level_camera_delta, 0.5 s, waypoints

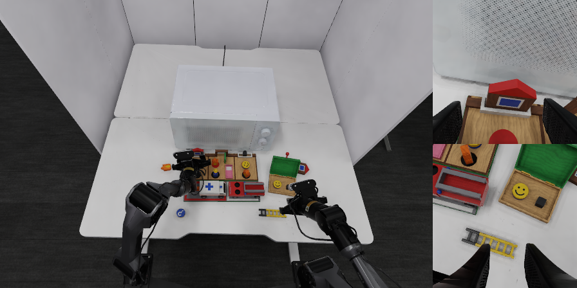R 300 880 307, -13 85 52, 97 0 25, 31. L -78 988 545, 5 51 86, 98 -20 6, 70. Camera 1073, 2 85 52, 100 -2 0

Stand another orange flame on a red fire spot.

R500500500500500500501 L441505486448461429501
